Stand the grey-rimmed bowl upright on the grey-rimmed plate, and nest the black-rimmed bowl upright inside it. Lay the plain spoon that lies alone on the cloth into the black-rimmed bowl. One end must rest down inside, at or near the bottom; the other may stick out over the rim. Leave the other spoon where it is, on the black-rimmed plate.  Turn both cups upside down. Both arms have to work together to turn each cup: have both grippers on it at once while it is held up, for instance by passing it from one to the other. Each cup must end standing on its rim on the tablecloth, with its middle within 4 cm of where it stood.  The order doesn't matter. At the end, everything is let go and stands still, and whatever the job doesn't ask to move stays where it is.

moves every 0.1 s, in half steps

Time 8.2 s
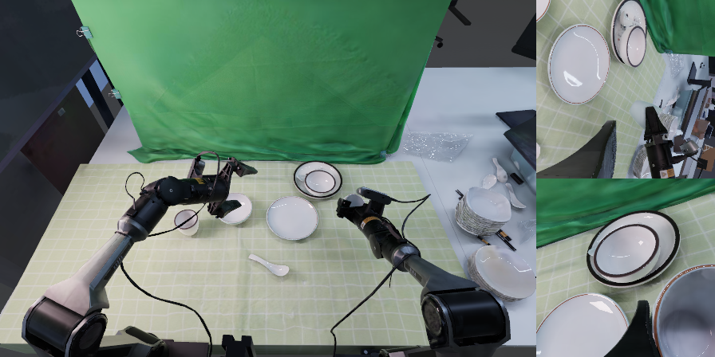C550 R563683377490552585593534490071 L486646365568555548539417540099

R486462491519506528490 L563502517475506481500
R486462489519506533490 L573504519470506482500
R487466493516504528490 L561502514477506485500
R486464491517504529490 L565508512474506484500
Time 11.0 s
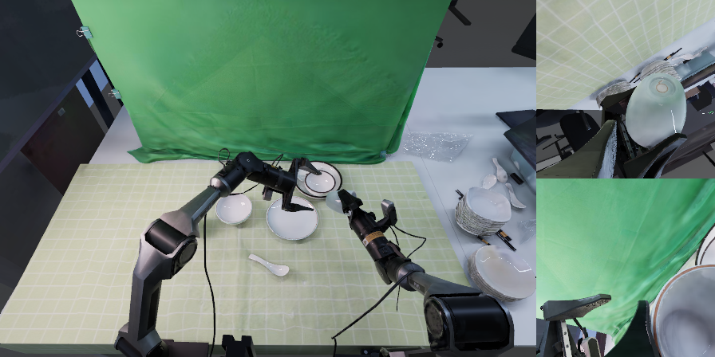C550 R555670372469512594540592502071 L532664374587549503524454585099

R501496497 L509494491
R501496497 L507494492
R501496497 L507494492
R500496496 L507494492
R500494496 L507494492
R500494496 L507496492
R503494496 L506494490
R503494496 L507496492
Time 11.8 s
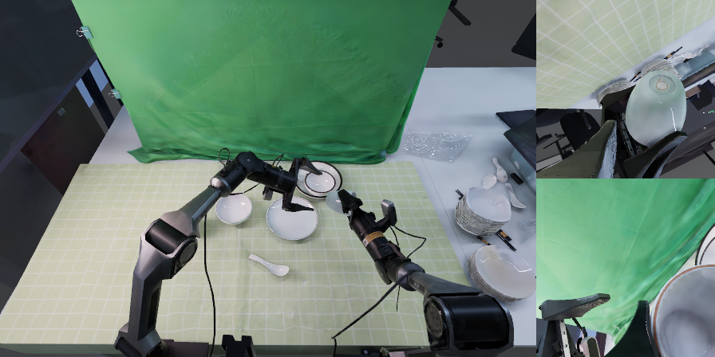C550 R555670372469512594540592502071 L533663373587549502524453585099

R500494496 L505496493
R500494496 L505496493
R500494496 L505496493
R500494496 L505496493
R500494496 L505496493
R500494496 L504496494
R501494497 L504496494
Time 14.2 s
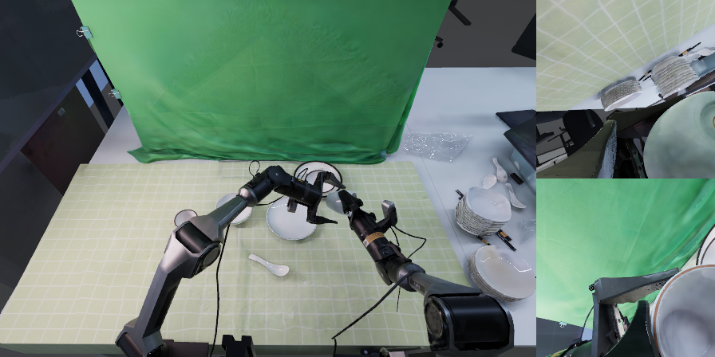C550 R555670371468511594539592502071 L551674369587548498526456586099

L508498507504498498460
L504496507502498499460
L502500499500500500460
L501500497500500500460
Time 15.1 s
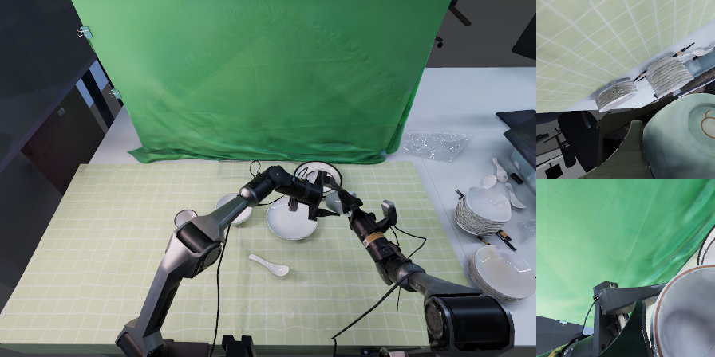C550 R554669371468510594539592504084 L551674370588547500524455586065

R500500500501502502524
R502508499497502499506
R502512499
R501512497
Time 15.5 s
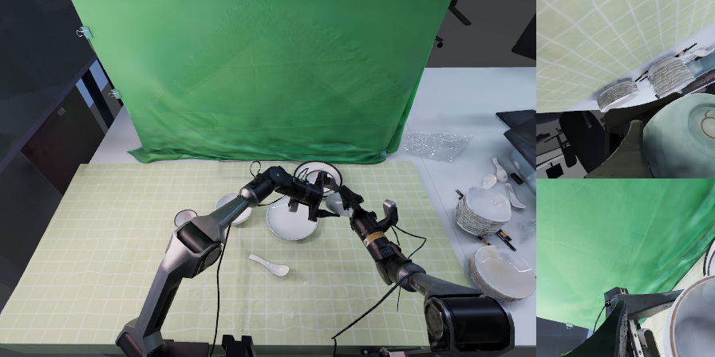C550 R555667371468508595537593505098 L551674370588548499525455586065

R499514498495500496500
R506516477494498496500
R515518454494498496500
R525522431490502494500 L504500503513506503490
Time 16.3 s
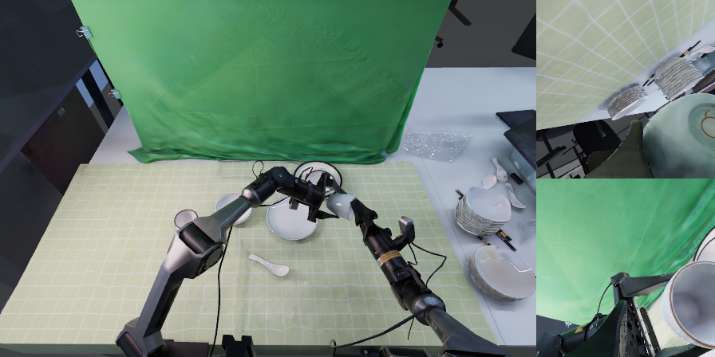C550 R560664358472508596540591504098 L552675370586551499531447579065

R552530453466532486500 L513514516546516510490
R559534456461536491500 L515512517548516509490
R558534459458534497500 L516510519549518508490
R557528462458532501500 L516510519549518508490
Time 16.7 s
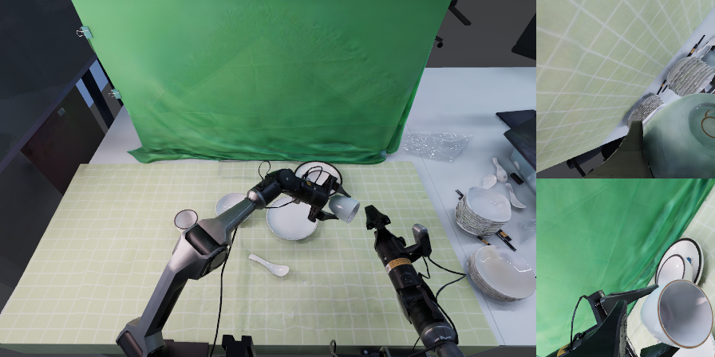C550 R571664350493525597543588480098 L554678370583556502545432558065

R552524462459530508500 L515510520549518508490
R550524461460530509500 L515510520548516509490
R548524462460530514500 L515508521549516508490
R546524463461528516500 L515508521549516508490
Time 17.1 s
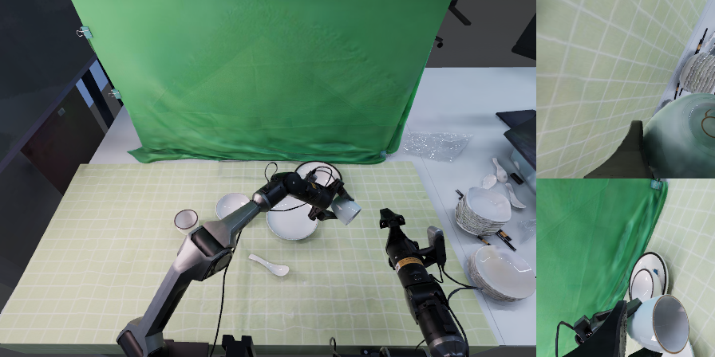C550 R578664345507541591532586459098 L556681371580560507554424536065

R542522463463526519500 L517506520549518508490
R541522461463526519500 L517508520549518508490
R526522471472516515500 L517506520550516510490
R512522480480508506500 L517506520550516510490
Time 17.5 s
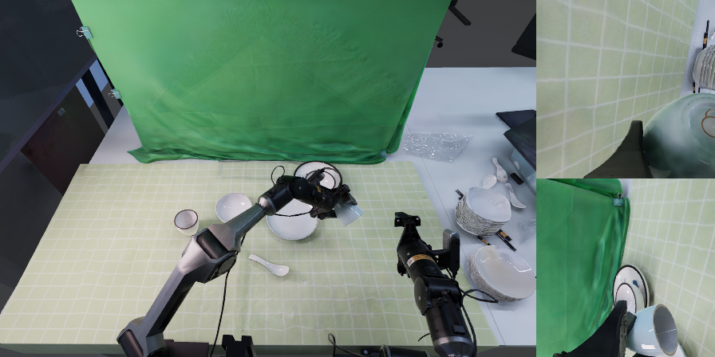C550 R584664341514553583516582445098 L558684372577563512562423511065

R502522490487500500500 L517504520550516510490
R501520493489500501500 L515504521549518508490
R501518493490498498500 L516504523549518508490
R501520493490498498500 L516504523550518510490
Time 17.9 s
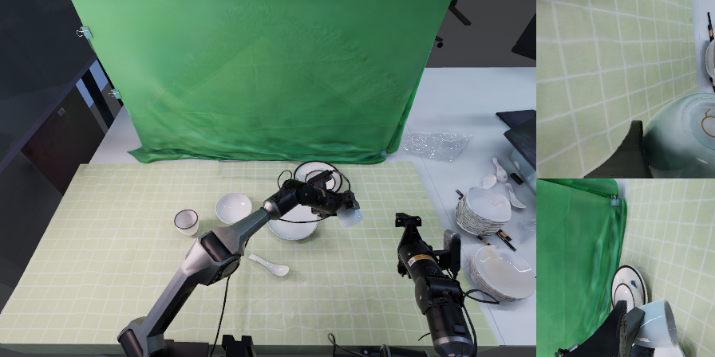C550 R584664340514554583516581444098 L560686374574565518567428485065

R499520494490498498500 L518504522548518511490
R501520493490500498500 L518502522548518511490
R501520493490500498500 L517500520550518510490
R501520493490500498500 L517500520550518510490
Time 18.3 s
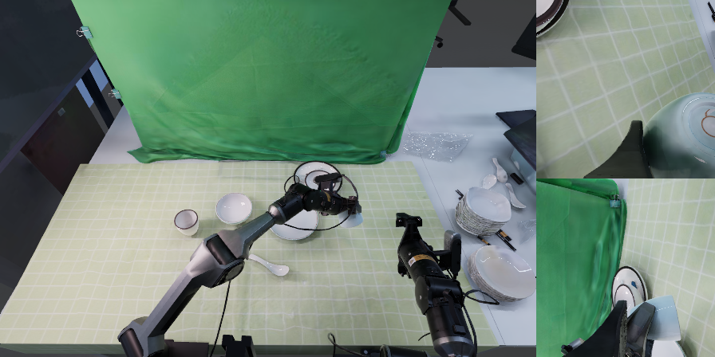C550 R585664340514554583515582444098 L562689375571566524570438465065

R499520494490498498500 L518500522550518510490
R499520494490498498500 L517504520548518511490
R499520494490498498500 L517506520548518511490
R498520492490498498500 L517502520548518511490
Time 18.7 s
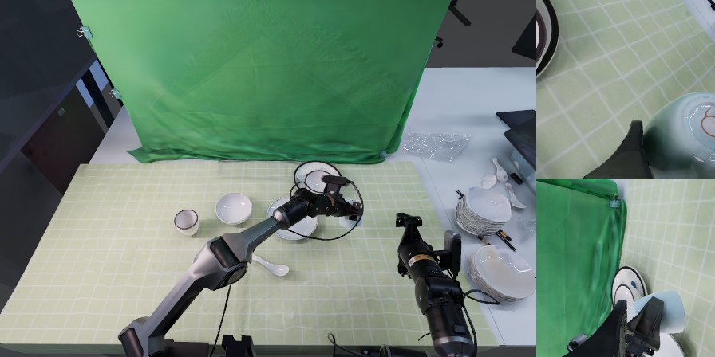C550 R585664340514554583515582444098 L565691376569565532568456441065

R496520493490498498500 L517502520548520511490
R499520494490498498500 L518504518548520511490
R499520494490498498500 L513502516535514507490
R499520494490498498500 L514500513535512507490
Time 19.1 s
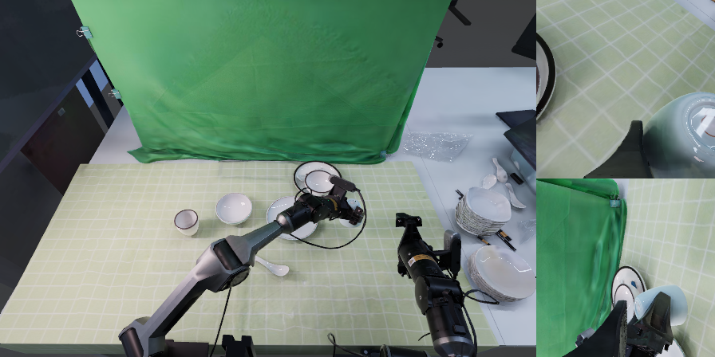C550 R585664340514554583515582444098 L566692377569563537564472428065

R498520492490498498500 L514502515538514508490
R499520494490498498500 L514500513532512506490
R499520494490498498500 L514502513533514508490
R498520492490498498500 L514502513536514509490
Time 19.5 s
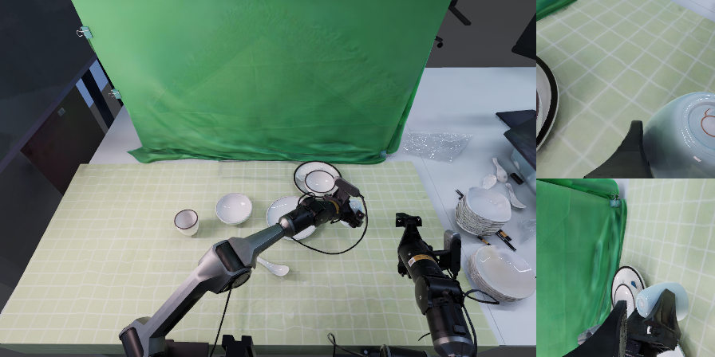C550 R585664340514554583515582444098 L568694378568561541559488420065

R498520492490498498500 L512500514532512506490
R499520494490498498500 L510494511523508502490
R499520494490498498500 L507492510513504498490
R499520494490498498500 L506490508510502497490
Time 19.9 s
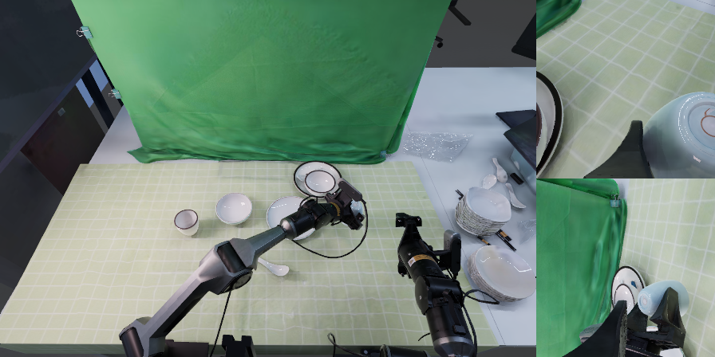C550 R585664340514554583516582444098 L569695379568559543555497417065

R499520494490498498500 L505490509507500496490
R499520494490498498500 L505490509507500496490
R499518494491498500500 L506490508507500496490
R499516494491500500500 L506490508507500496490
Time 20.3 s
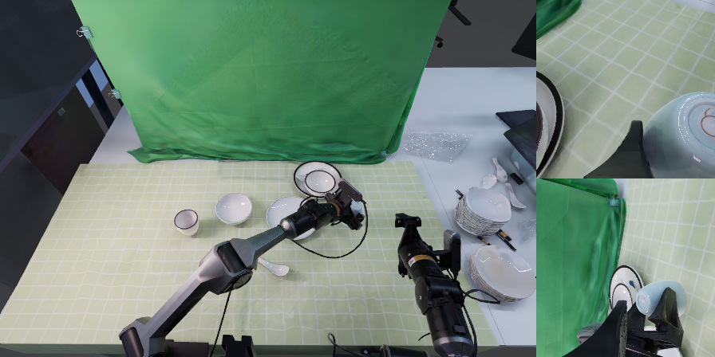C550 R584664340514555583517581444098 L569695379568560543555498416065

R499516494491500500500 L506488508506500495490
R499514494494500501500 L506488508506500495490
R500512496495498498500 L506486508506500495490
R498512496495498498500 L506486508506500495490
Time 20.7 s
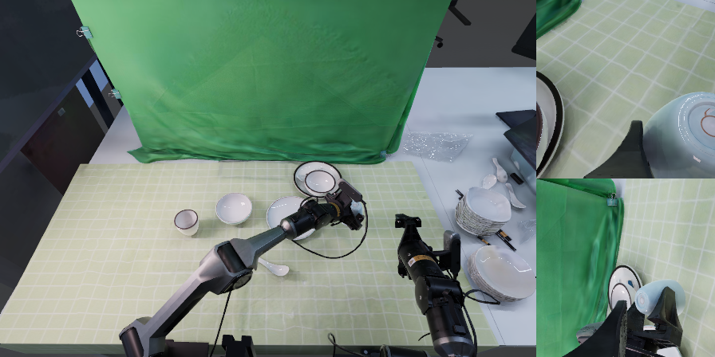C550 R584665340514555582516581443098 L569695379568560543555498416065

R498514496493498499500 L506486508506500495490
R500514496493500499500 L506488508506500495490
R500514496493500499500 L506486508506500495490
R500514496493500499500 L506486508506500495490
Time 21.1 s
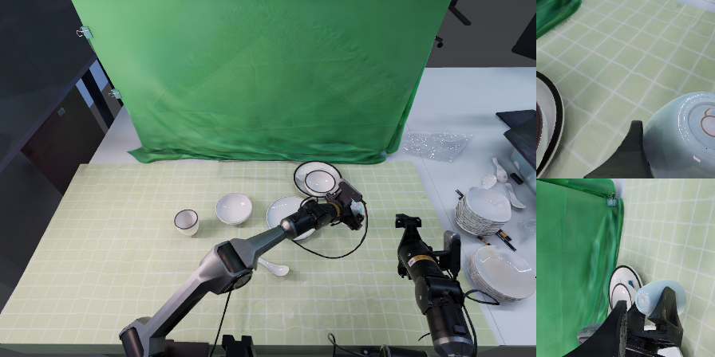C550 R585665340514555582515581443098 L569695379568560543555498416065

R500514496493500499500 L506486508506500495490
R500512496495498498500 L506486508506500495490
R500512496495498498500 L506488508506500495490
R498514496493498499500 L505488506504500495490
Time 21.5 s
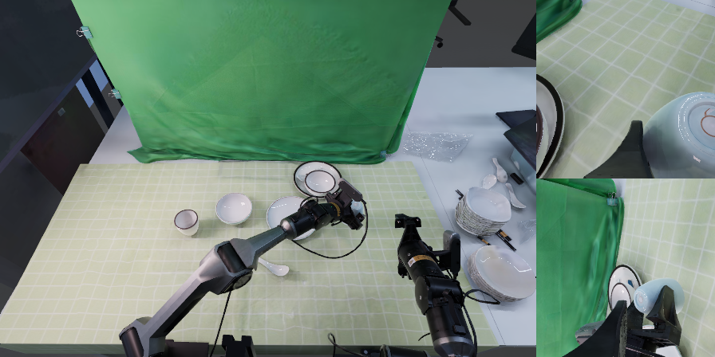C550 R584665340514555582516581443098 L569695379568558544555498416065

R500514496493500499500 L503492505
R501514497493500499500 L502494504
R501514497493500499500 L502492504
R500512496495500498500 L502492504
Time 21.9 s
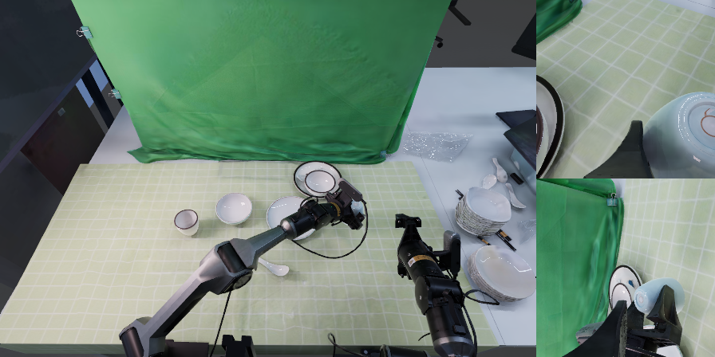C550 R584665340514555582515581443098 L569695379568558544555498416065

R500512496 L502494504
R500512496495498498500 L502494504
R500514496493498499500 L502492504
R498514496493498499500 L502492504
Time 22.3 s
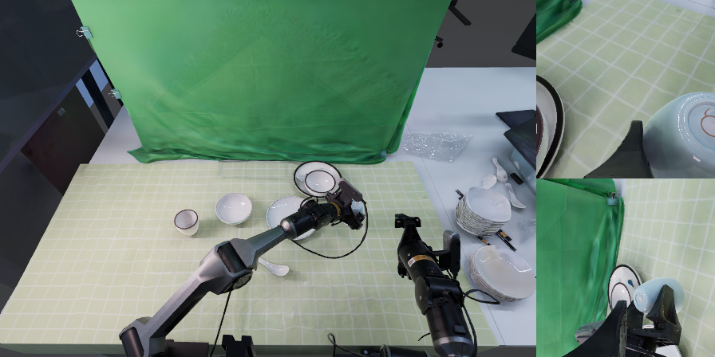C550 R584665340513555582516581443098 L569695379569558544555498416065

R500514496493500499500 L502492504
R503512496493500499500 L502494504
R503512496493500499500 L502494504
R500512496495498498500 L502494504
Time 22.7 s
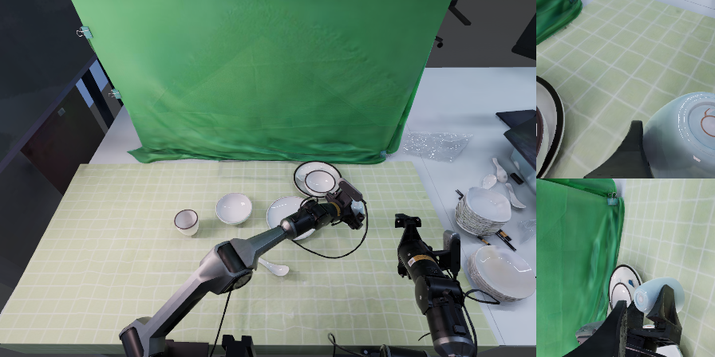C550 R584665340514555582516581443098 L569694379569558544555498416065

R500512496495500498500 L502494504
R500514496493500499500 L502494504
R500514496493500499500 L502494504
R500514496495498498500 L502494504
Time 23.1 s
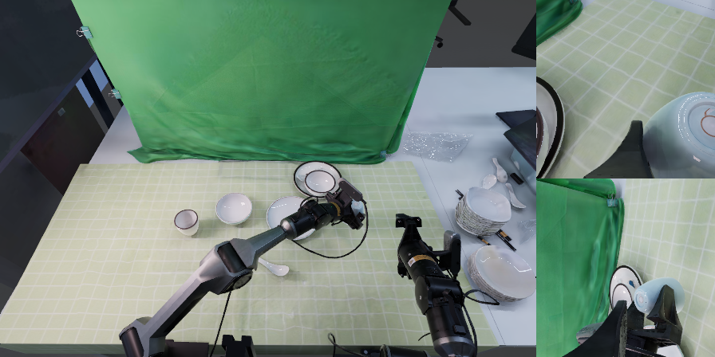C550 R584665340514555582515581443098 L569694379569558544555498416065

R500514496495498498500 L502496504
R500514496493498499500 L501496502
R500516496493500499500 L499496503
R500516496493500499500 L499496503
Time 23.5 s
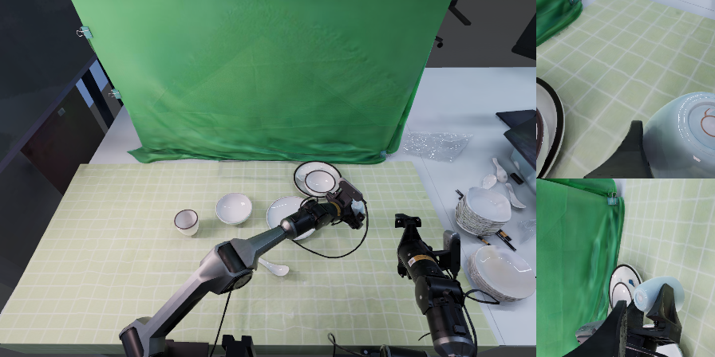C550 R584665340513555582516581443098 L569694380569558544555498416065

R500514496493500499500 L499496503
R500514496492498497500 L499496503
R500514496493498499500 L499496503
R500514496495498498500 L500520504
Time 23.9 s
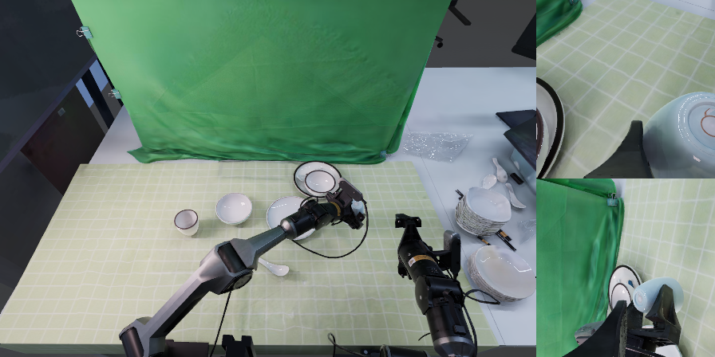C550 R584665340514555582516581443098 L569694380569557544555498416065

R500514496495498498500 L502542504
R500514496493500499500 L502558504
R501514497493500499500 L499570503
R501514497493500499500 L497562504501500502490
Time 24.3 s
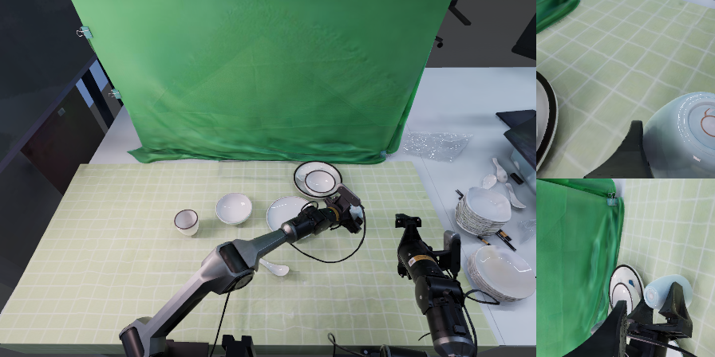C550 R584665340513555582515581443098 L570702380569557544555499416065

R500514496495500498500 L497552504
R500512496495500498500 L498534505
R500512496495500498500 L498526505
R500514496494498496500 L497516504503500501525
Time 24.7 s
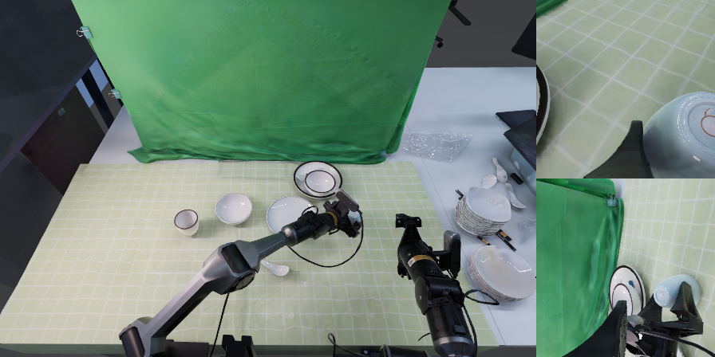C550 R584665340514555582515581443098 L570707380569556545554499416067

R501514497493498499500 L497512504501500502525
R501514497493498499500 L497510504500500500521
R500514496495498498500 L496512502
R500512496 L496514500
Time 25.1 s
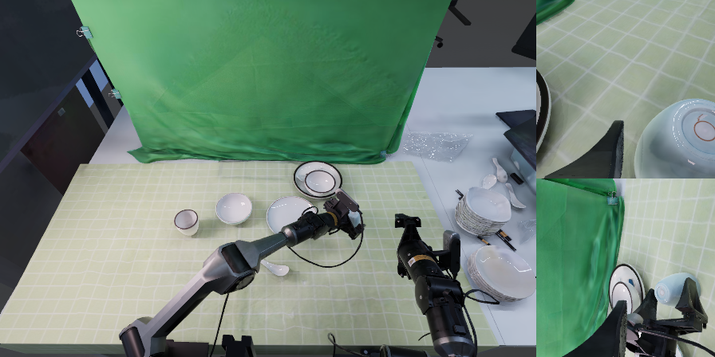C550 R584665340513555582516581443098 L570706380570555546554501416089

R500514496495500498500 L496516500
R501514497493500499500 L493516499
R503514496493500499500 L486496494496498505500
R500514496495498498500 L477476487496498505500
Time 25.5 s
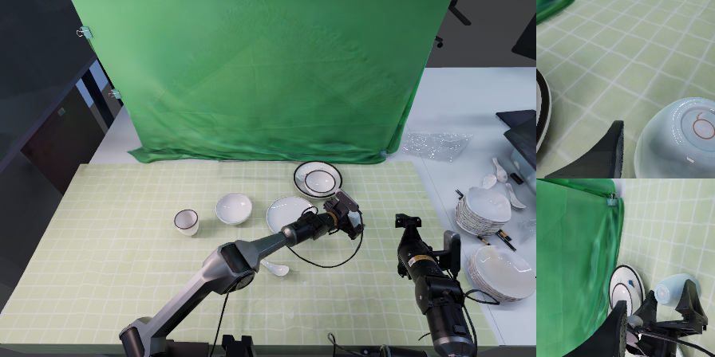C550 R584665340514555582516581443098 L570705380570555545554500416089

R498512496495498498500 L468440481496498505500
R500514496493500499500 L459416476496500505500
R501514497493500499500 L441428476499502512460
R501514497495500498500 L426452479504506521460
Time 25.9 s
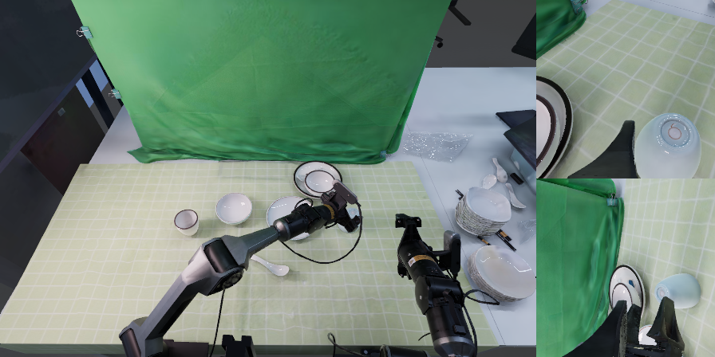C550 R584665340514555582515581443098 L564690376570554546553502415065

R500514496495500498500 L426480484504506525461
R500512496495500498500 L417506491507510530481
R500514496495498498500 L408520496508512534493
R500514496493498499500 L418526497509510531500
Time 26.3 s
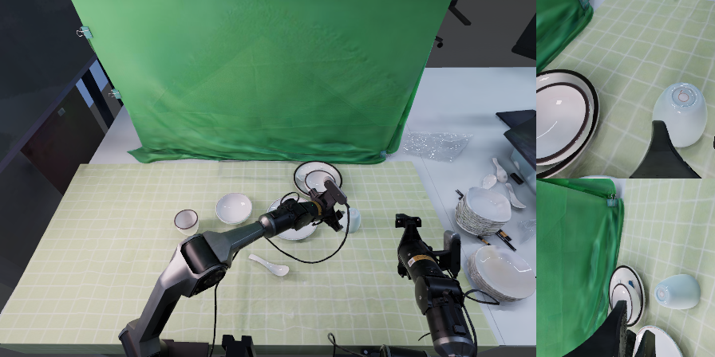C550 R584665340514555582516581443098 L551686375565560546547515413037

R498514496493498499500 L417526496508510532500
R501514497493500499500 L414526495508512532500
R501514497493500499500 L420524494508512532500
R500514496495500498500 L415524496508514532500
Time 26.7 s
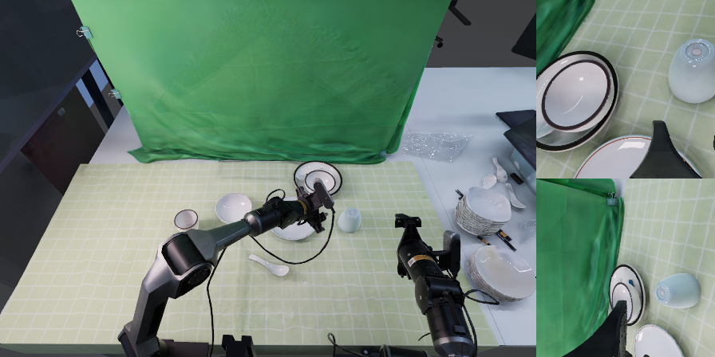C550 R584665340514555582515581443098 L539687375559566546538527412037

R502512495495500498500 L411526494506512533500
R502512495495500498500 L416526494506512533500
R500514496494498496500 L413526493503512532500
R500514496493498499500 L409526493504514534500
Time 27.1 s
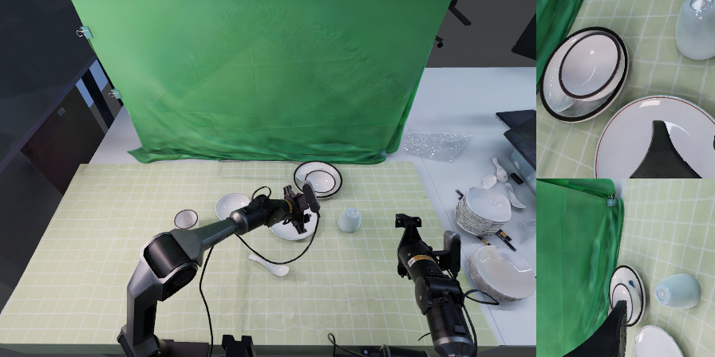C550 R584665340514555582515581443098 L527688374552572546527537411037

R500514496493498499500 L410524492504514534500
R500514496493498499500 L410524490501514533500
R500514496493500499500 L407526489499516534500
R501514497493500499500 L408526491499516534500
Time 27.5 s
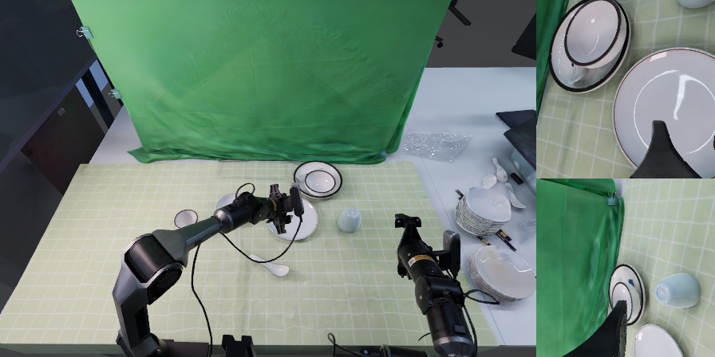C550 R584665340513555582516581443098 L515688374545576546515544412037

R501514497493500499500 L405526490497516533500
R500514496494498496500 L403526487496514531500
R500512496495498498500 L404526484496514531500
R500512496495498498500 L404526484494514532500
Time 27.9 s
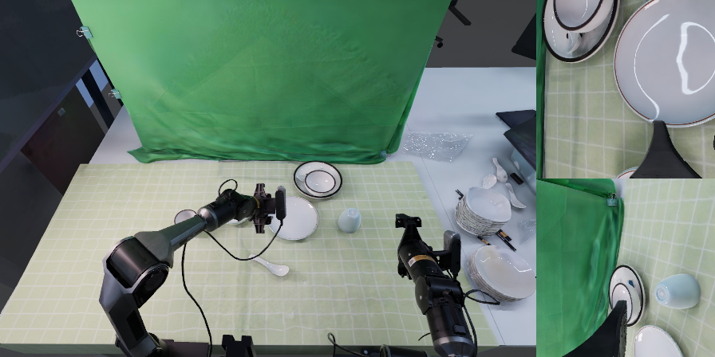C550 R584665340514555582516581443098 L499689374536582544498548412037

R500514496495498498500 L402526485491514531500
R500514496493500499500 L398526485492516533500
R501514497493500499500 L398524485491516531500
R501514497493500499500 L399524482489516531500
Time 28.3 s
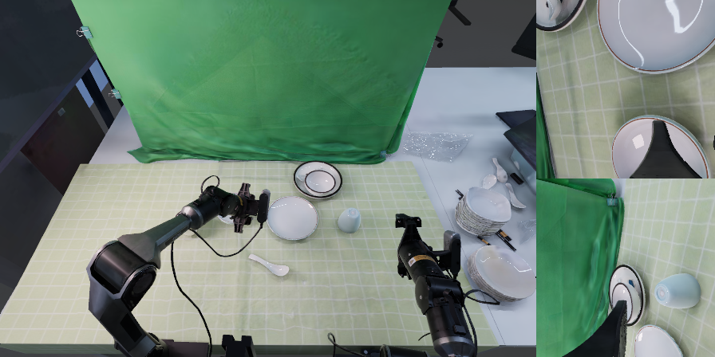C550 R584665340514555582515581443098 L484690374527587542483547413037

R500514496495500498500 L405524481488514529500
R500512496495500498500 L432524481489510522500
R500512496495500498500 L443522480489508517500
R500514496493498499500 L446522483488506515500
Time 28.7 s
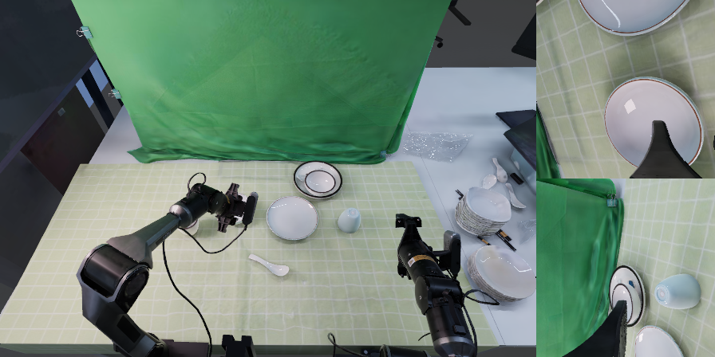C550 R584665340514555582515581443098 L474690374520590539473544414037

R501514497493498499500 L446520483488506515500
R500514496494498496500 L452520482487506514500
R500514496495500498500 L460520480488504511500
R500514496495500498500 L467520479487504509500
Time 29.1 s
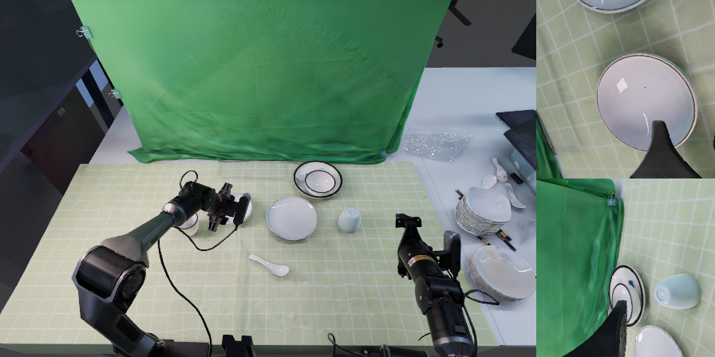C550 R585665340514555582515581443098 L467690374517591538468541415037

R501514497493498499500 L471520479488502508500
R500514496493498499500 L472518481488502508500
R500514496495498498500 L472518481488502506500
R500514496493500499500 L472518481488502506500
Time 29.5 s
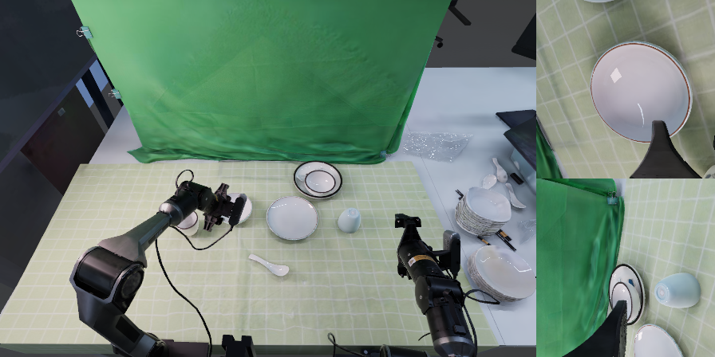C550 R584665340513555582516581443098 L464691374515592537466540415037

R501514497493500499500 L479518481488500506500
R500514496493500499500 L487518480488500504500
R500514496495500498500 L492518480488498504500
R500512496495500498500 L491518482490498503500
